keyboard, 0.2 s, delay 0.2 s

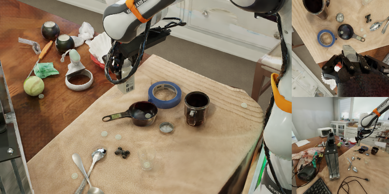R -63 953 1116, 1 100 -1, -80 0 -60, 43. Camera 1084, 0 68 73, 100 0 0

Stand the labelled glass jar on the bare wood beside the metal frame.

> a20 f1 s3 q3 x41
